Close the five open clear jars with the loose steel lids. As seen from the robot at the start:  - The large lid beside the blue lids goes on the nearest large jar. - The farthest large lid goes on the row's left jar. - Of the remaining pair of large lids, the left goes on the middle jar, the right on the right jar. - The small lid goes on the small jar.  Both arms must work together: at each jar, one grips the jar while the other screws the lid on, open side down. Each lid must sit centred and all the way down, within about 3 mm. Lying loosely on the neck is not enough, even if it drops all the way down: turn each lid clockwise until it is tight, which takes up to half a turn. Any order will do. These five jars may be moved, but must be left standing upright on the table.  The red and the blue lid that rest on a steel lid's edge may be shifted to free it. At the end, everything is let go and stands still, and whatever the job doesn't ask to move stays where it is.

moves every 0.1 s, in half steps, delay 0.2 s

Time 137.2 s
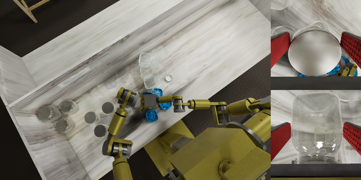C578 R495804291413550497503499400080e646768281 L484789294500600503536497593078e468723220

L504500508500538500490
L504500508500538500490
L504500508500538500490
L506500506500538500490
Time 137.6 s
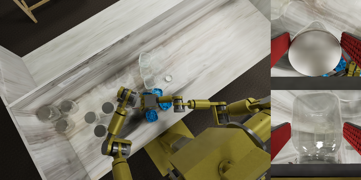C578 R495804291413550497503499400080e646768281 L485790295501600503559497581078e468721221

L506500506500538502490
L506500506500538502490
L508500506500538500490
L508500506500538500490e512500506
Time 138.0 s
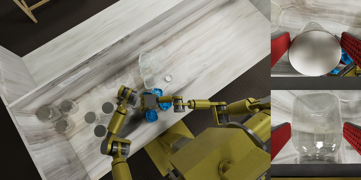C578 R495804291413550497503499400080e646768281 L486790296501600503580497560078e468718222

L508500504500538500490e514502506
L512500504500538498490
L510500504500538500490
L508500502500536500490
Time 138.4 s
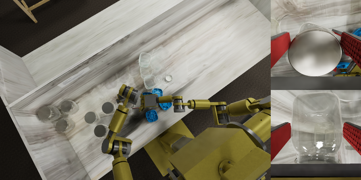C578 R495804291413550497503499400080e646768281 L487790297502600503593497538078e469718223

L508500500500536500490
L508500500500534500490
L508500502500534500490e514504506
L510500500500534500490e516506506
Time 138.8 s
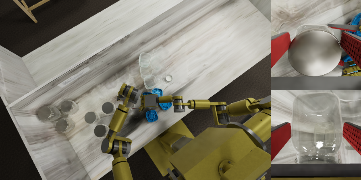C578 R495804291413550497503499400080e646768281 L489790298503600502600497507078e469716224

L512502500500534500490
L508502500500534500490
L508502498500534500490
L510502496500534500490
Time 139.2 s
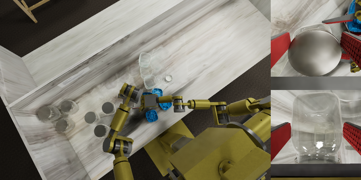C578 R495804291413550497503499400080e646768281 L491790297503600501599497484078e471717224

L508502496500534500490e512506502
L508502496500536500490e512508502
L510504498500536500490
L508504496500534500490
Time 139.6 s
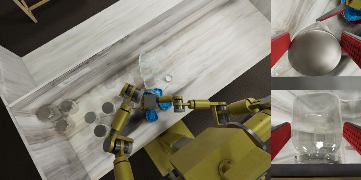C578 R495804291413550497503499400080e646768281 L493791297503600501591498458078e471716225

L508504494500534500490
L506502494500534500490
L506500494500534500490e510508502
L506500494500534500490e512510502
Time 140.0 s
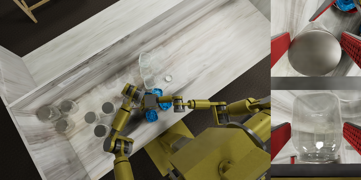C578 R495804291413550497503499400080e646768281 L494791296503600500574498433078e472717225

L508502494500534500490
L504502496500520500490
L502502496500518500490
L502500494500524500490
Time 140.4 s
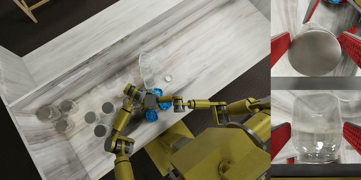C578 R495804291413550497503499400080e646768281 L495791295503600499559498420078e473718225

L502500496500522500490e508508500
L504500496500520500490e512510500
L506502496500520500490
L502500496500520500490
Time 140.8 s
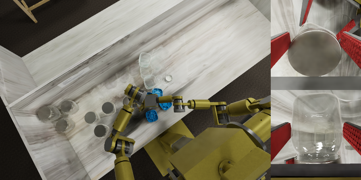C578 R495804291413550497503499400080e646768281 L496791294502600499546498411077e473718225

L500500496498516500490
L502500496500516500490
L502500496500520500490
L500500494500520500490e506510498
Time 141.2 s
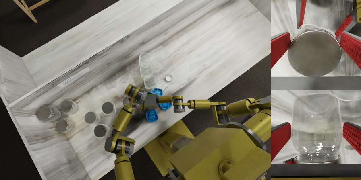C578 R495804291413550497503499400080e646768281 L496791293502600498534498406077e473719225

L500500496500516500490e508512498
L504502496500518500490
L502502496500520500490
L500500500500500500490
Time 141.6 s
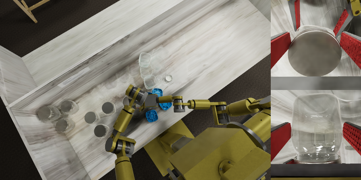C578 R495804291413550497503499400080e646768281 L497791292502600498521498402077e473720224

L500500500500500500490
hold
hold
hold
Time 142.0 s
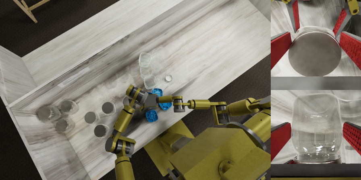C578 R495804291413550497503499400080e646768281 L497791292502600498516498401076e473720224

hold
R500500500500500500514
R500500500500500500505
hold
hold
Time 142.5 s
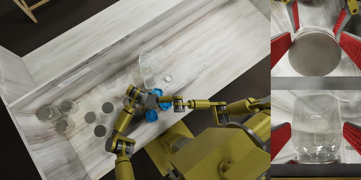C578 R495804291413550497503499400080e646768281 L497791292502600498516498401076e473720224

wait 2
R506498502
R514494502
R528488500 L500494500
R536478502 L500486500
R538466502 L500476500
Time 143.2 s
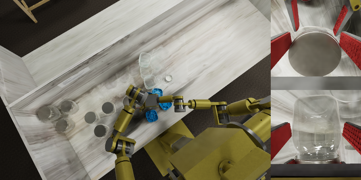C578 R498802291414550497503499400081e649768282 L497791292502600498515498401076e473719224

R538456502 L500468500
R526464500 L500472502
R518478500 L500480502
R508490500 L500490500
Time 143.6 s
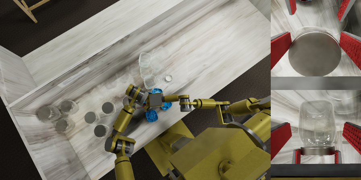C578 R505795292413550497503499400081e654769283 L497786292502600498515497401076e473718225

hold
hold
hold
R510500506500502496460 L490498492500484500490
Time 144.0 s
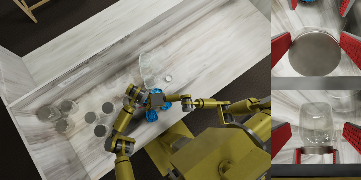C578 R506794292414550497503499400081e655770283 L497785292502600498515497401076e473717225

R518502510500504494460 L484494484500468500490
R534500518498506488460 L466486470500440500490
R550502524496510482467 L456482458500418500490
R554500530496512480486 L448482452500408500490
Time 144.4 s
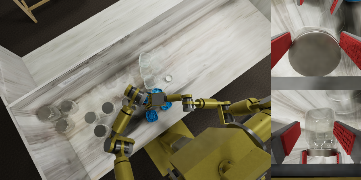C578 R510795293417555498500498400036e655770283 L494783288502600498541497409076e470720222

R556502530496510478500 L446482450500402500490
R556500532496510478500 L446494448500400500490
R558500534498512478500 L446504448502400500490
R558500532498512480500e484494506 L446518448502400500490e490552452
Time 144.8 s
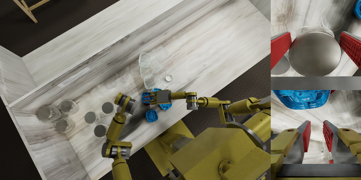C578 R522796299426567503493496400021e654769284 L484779279503600500587498452076e467728216

R556500532496512480500 L448526448500400498490e494550452
R556500532496512478500 L448530448500406498490
R556498534498512480500 L452532452500410500490
R554498536498510482500 L474538472500448500490
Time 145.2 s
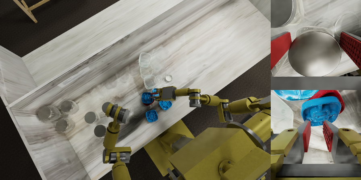C578 R536797307441580508482496402021e650768287 L471783267502600503594497534076e466739206

R552502538496510484500 L494544490500486500490
R550500544498512486500 L498530496
R550500546498512488500e506492534 L498514498
R546500546498512492500e514492534 L500506498498500498514
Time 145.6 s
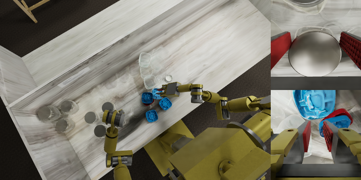C578 R547797313451586510475496403021e648766290 L468790264502600503583497556076e468746200

R546502552500512492500 L500502500500500500509
R544504552500512494500 L496496506500500500507
R540502554500512496500 L494492510
R542502556500512498500 L494468510
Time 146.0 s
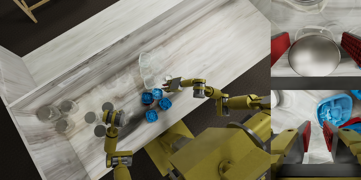C578 R557797325458590513465497406021e651765296 L467791264502600502583497556081e467745201

R542502556502512498500 L496446506
R542504554502512496500 L508454518512510500500
R540502554500512496500 L520468530522518498500
R540502554500512498500e506500500 L540460548542532496500
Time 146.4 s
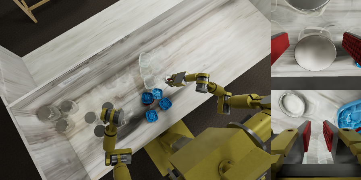C578 R566798336461591517456499410021e655765299 L467783267502600506585495553082e467744202

R542502556500512498500e504502496 L554442568560544496500
R534506544500510498500 L562436574566550494500
R528508536500508498500 L566434576568552494500
R518516522 L566432576568550494500
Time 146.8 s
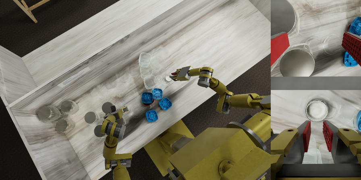C578 R574798346464591520450499414021e657765299 L476773279510592537595479525082e467748196

R510524514 L568434574568552492500
R506522506e500506482 L572430578570550490500
R504516502e494506482 L564434574568550492500
R498508498 L562436572564548492500
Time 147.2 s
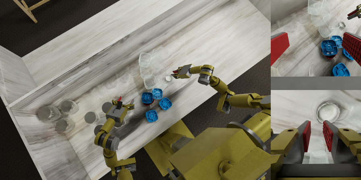C578 R577801351465591521448500415021e659765300 L492757296537561570593476471082e474757186

L558438570560546492500
L542454552544534494500
L524466534528522494500
L512482516514510496500
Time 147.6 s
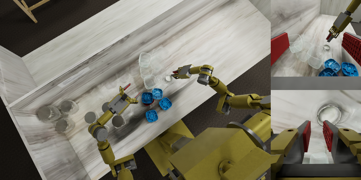C578 R577803350465591521448500415021e659766298 L505744312567522571573496432082e475757187

L502494506
hold
hold
hold
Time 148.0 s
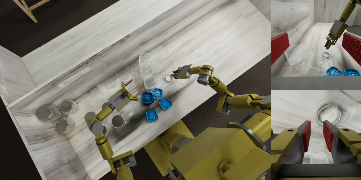C578 R577803350465591521448500415021e659766297 L507741314571517569570499428082e474755190

R496510502
R490518504
R488532504500502498500
R486542506
R492540502
R498534500
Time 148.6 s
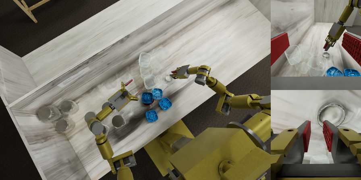C578 R574809352466591522447500415021e659766296 L507741314571517569570499428082e474755190

R502524500e500506484
R502516500e498504486
R500508498498500500479
R500504498500500500479
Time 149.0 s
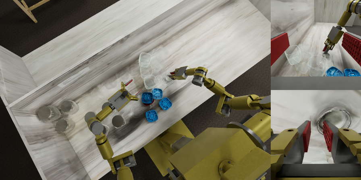C578 R574814352466591521447500415021e659767294 L507741314571517569570499428082e474755190

R500500500500500500488
hold
hold
hold
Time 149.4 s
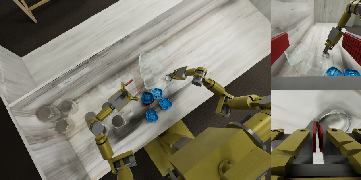C578 R574815352466592521447500415003e659767294 L507741314571517569570499428082e474755190

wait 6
R500488500
R500474500
R496450490496502504498
R490430478490502508498
R476428440474504522498
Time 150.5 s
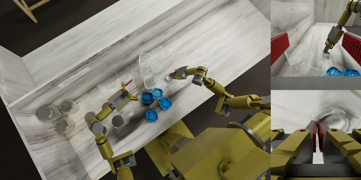C578 R575810350466592520447498415003e657766294 L507741314571517569570499428082e474755190

R466434406460506534498
R454434402450506542498
R444430408446508544498 Le490498494
R426424436444510546498 Le488498494
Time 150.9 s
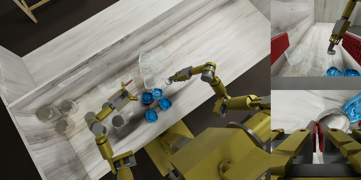C578 R567795334446584497448464422003e651766291 L507741314571517569570499428082e474755190

R410422460442508548498e480492500
R402422484440508548498e488490516
R402426496442508546498
R398424500442510544498 L504502504
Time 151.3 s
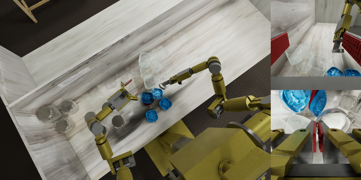C578 R551780323423557473463424446003e646765287 L506741314570516569570499429082e473755190

R396422498442508546498e476488502 L510502508
R400424498444508544498e484492506 L518504516
R408436498446506540498 L524506524
R432452496462504530498 L522504520
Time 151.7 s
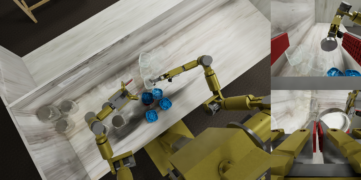C578 R527762323407508463495400492003e639762288 L508741316570516569570499429082e474755190

R454466498474504520498 L516504512
R478484500488502510498e510502508 L508502506
R494496498e520506512 Le488496498
R504506498 Le488496496
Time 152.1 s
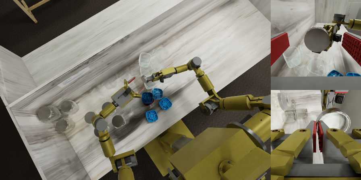C578 R516753323407484466512402513003e635760288 L512742318570516569570499429082e476755192

hold
hold
hold
L504506504500502502500
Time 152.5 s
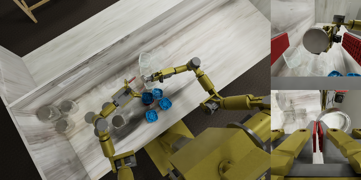C578 R516754323407485466512402513003e637761289 L512742319570516569570499429082e475754192

L506512506500504502500
L514520514500508500500
L518528520498510498500
L520518520498506498500
L520508518
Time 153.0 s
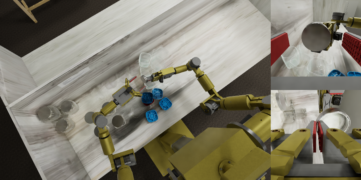C578 R516754323407485466512402513003e637761289 L514746321573517566567499426082e474753194

L516504512e490494502
L510502508e484494498
L502504502500500502462
L500500500500500500462
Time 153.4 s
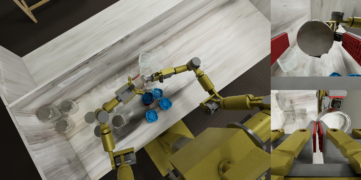C578 R516754323407485466512402513003e637761289 L518748324574517565566499425082e474751197

L500500500500500500470
L500500500500500500489
L500500500500500500489
L500500500500500500489
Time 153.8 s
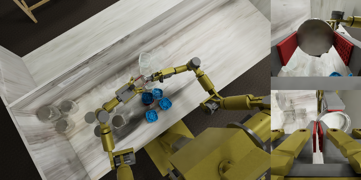C578 R516754323407485466512402513003e637761289 L518748324574517565566499425055e473751197

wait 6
R500500500500500500523
R498500500500500500523
R500500500500500500521
R500500500500500500507
hold
hold
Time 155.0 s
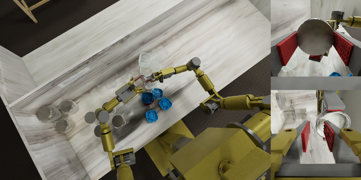C578 R516754323407485466512402513024e637761289 L518748324574517565566499425055e473751197

hold
R510502504 L492498494
R520504508 L484496488
R538516516512498496540e548512530 L468500476494494500490
R550528520526498494540e564512546 L454502466486486498490
R560552524552494492540 L440520466466466494490
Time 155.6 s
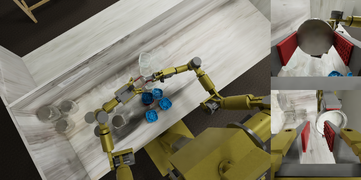C578 R521755324407486465511401510033e641761291 L515747322574518565567497426055e472752193

R564566528572492490531 L434534468450448492490
R566568532578492486520 L444538462446442492490
R566568530578492486511 L450536462446442492490
R564566532578490488500 L462534456448444492490
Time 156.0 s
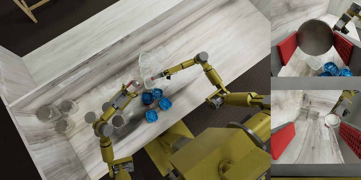C578 R534767330409511460505407463079e653762300 L500753315550539577587471459055e472757185

R564568530576490488500 L474530450448444492490
R566568530576492488500 L486528446446444492490
R566568530576492488500 L492528446446444490490
R566568528576492486500 L494526446448442490490
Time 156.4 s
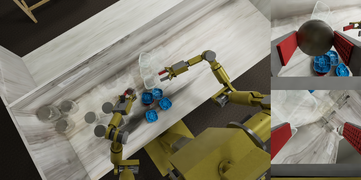C578 R546780335413537467502437422081e663763303 L494762304524566571591459507055e478758189

R566568526578492486500 L492526444446442492490e510446580
R548566518556492490500 L494526444446444490490e500438576
R532564508534494494500 L486528444446444492490
R516546504516498498500e504510464 L492528448448446490490
